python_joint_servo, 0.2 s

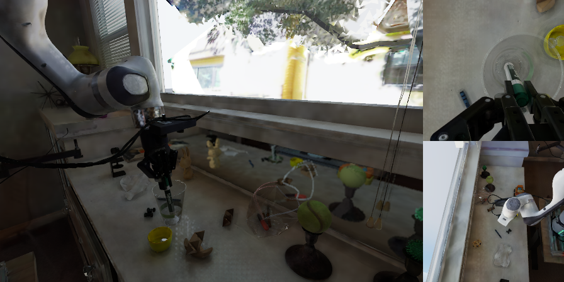R joints 11 -6 -1 -143 -19 136 -80, 456 47 114, 4 -20 -98, -96 -27 1, 18. Camera 208 -444 396, 63 72 -28, 75 -66 -2
arm.servo_j([0.198, -0.103, -0.012, -2.498, -0.337, 2.378, -1.396])
arm.gripper.move(0.018)

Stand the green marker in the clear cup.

arm.servo_j([0.192, -0.118, -0.011, -2.524, -0.376, 2.394, -1.359])
arm.gripper.move(0.033)
